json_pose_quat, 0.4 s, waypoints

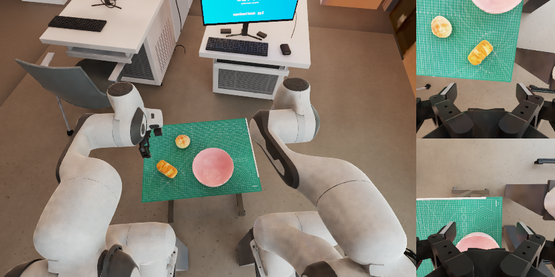R 326 -253 338, -3 -2 -100, -100 -1 3, 85. L 357 237 332, -1 1 -100, -99 -11 1, 85. Camera -94 14 1134, 50 -2 -86, -6 -100 -2
{"right": {"position": [0.326, -0.253, 0.338], "rotation": [0.018, 0.709, -0.705, -0.001], "gripper": 0.085}, "left": {"position": [0.357, 0.237, 0.332], "rotation": [0.002, 0.745, -0.667, -0.006], "gripper": 0.085}}

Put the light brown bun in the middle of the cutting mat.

{"left": {"position": [0.471, 0.173, 0.232], "rotation": [-0.001, 0.869, -0.490, -0.069]}}
